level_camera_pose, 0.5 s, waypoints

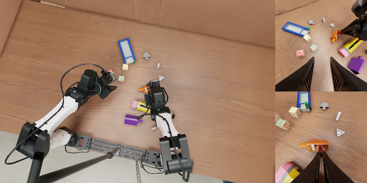R 72 1119 274, -14 76 64, 98 2 19, 9. L -135 1042 291, 61 71 36, 59 -9 -80, 37. Camera 1172, 0 97 24, 100 0 0
R518780319486576564598502519009 L466760323561571536559491420037

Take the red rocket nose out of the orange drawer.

R519780316487577563598502518004 L466760323561571536559491419038
